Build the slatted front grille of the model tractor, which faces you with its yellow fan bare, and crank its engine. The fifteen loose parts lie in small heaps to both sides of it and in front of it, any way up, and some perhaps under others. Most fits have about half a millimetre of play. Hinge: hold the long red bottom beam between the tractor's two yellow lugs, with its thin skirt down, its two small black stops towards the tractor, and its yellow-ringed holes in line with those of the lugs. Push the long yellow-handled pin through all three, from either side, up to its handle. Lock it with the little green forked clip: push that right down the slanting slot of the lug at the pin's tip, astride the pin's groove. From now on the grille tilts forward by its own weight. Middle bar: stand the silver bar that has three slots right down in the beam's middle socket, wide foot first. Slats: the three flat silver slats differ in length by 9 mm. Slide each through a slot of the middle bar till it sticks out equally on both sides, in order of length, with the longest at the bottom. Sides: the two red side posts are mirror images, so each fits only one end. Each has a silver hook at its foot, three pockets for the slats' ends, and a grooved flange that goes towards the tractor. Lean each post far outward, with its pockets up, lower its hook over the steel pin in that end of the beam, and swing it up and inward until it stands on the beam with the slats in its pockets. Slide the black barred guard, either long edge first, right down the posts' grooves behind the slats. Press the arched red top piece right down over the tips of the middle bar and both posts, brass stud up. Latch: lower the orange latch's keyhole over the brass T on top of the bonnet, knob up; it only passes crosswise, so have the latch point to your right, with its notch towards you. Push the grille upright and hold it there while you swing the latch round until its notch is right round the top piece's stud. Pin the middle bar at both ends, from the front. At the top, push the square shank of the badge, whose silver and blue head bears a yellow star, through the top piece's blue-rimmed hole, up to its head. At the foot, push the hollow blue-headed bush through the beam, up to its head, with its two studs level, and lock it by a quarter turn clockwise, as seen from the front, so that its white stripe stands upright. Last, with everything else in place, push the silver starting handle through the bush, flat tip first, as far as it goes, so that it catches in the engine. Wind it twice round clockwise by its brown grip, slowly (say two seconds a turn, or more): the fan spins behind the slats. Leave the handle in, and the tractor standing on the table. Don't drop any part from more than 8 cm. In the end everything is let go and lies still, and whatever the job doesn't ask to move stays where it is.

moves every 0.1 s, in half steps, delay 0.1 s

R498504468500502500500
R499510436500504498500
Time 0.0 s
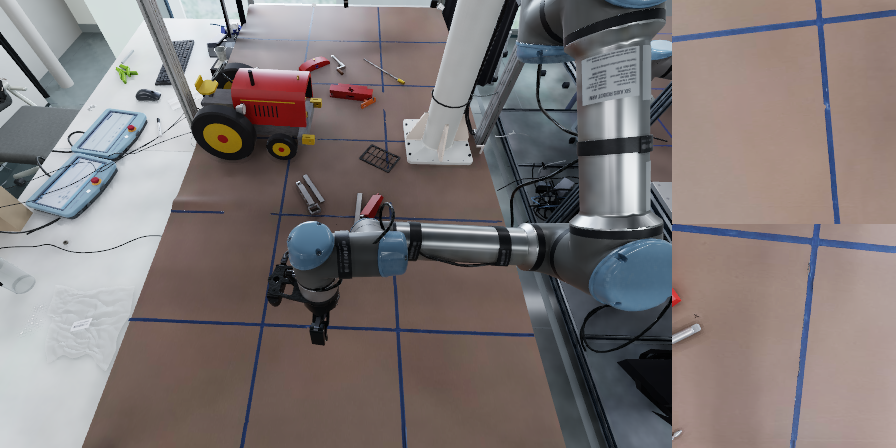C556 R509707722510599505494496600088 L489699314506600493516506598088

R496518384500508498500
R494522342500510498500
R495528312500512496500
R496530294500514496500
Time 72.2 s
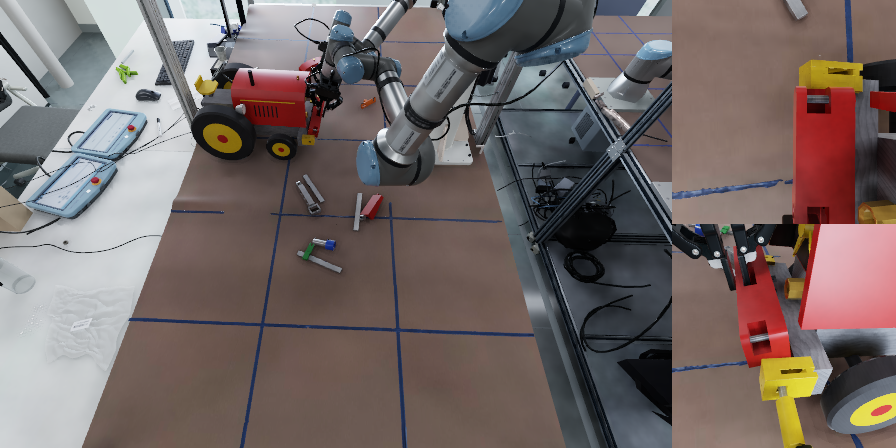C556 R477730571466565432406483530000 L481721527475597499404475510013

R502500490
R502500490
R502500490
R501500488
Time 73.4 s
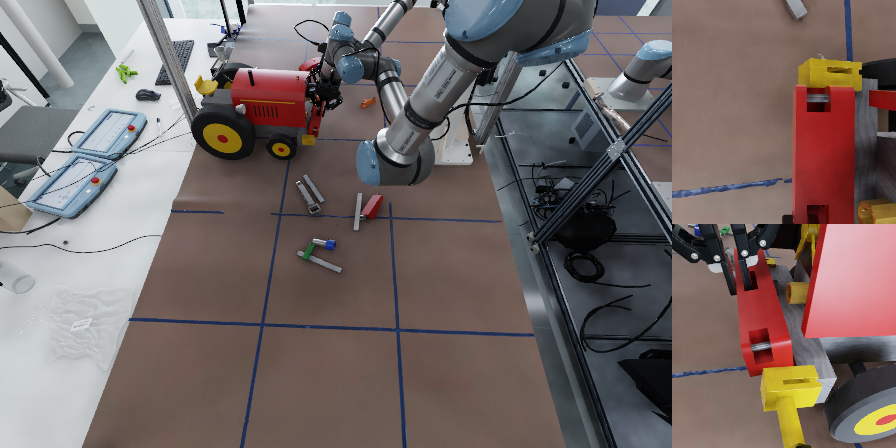C556 R477730569466565432406483530000 L481721527475597499404475510013

R502500490
R502500490
R500500500
R500500500
R500498502
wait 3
R502494506
R504490510
R507488514
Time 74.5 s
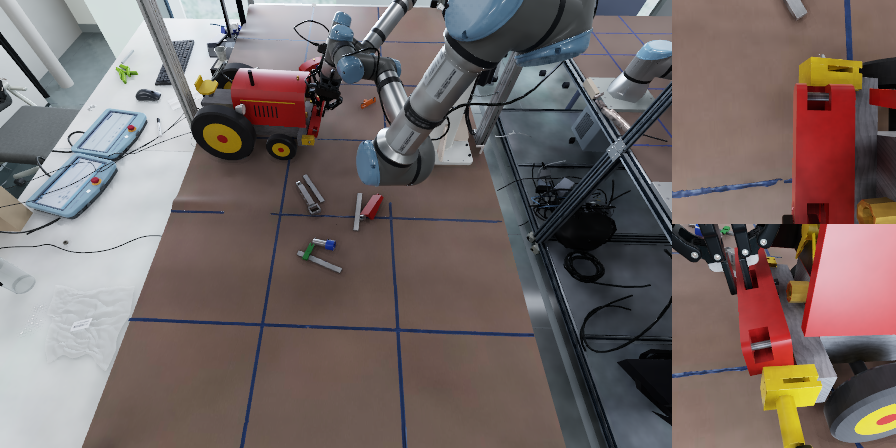C556 R477730569466565432406483530000 L481721527475597499404475510013

R507486516
R507488512
R504492510
R502496506
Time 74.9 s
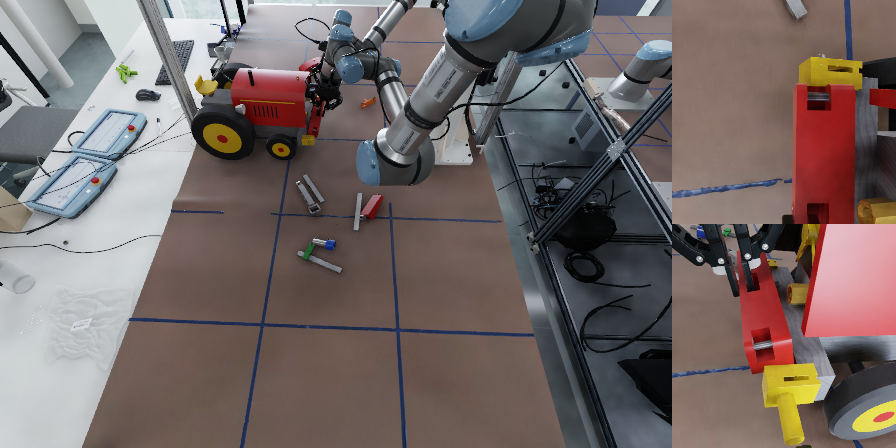C556 R478728570466565432406483530000 L481721527475597499404475510013

R500498504
hold
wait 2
R504492510 L508466502
R509482518 L518434501
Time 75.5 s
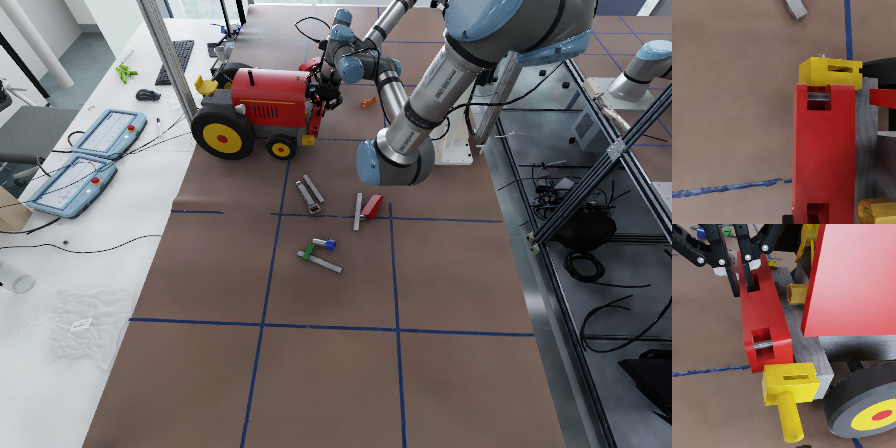C556 R478728571466565432406483530000 L481721527475597499404475510013

R521468523500504498500 L524408465
R533454526500506496500 L529390431
R543444524498510494500 L520418375
R551438522498512494500 L512452329500502498500
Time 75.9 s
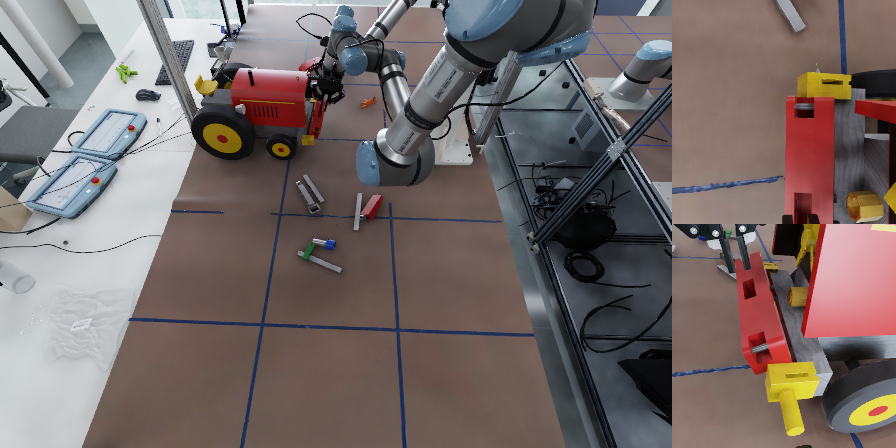C556 R481724574466565432406484531000 L484710522475597499404475510013

R555436517498514494500 L504484298502504494500
R561436513498514492500 L497508282502506490500
R561434513498514492500 L493524274505510486500
R561434513498516492500 L489534272507514482500
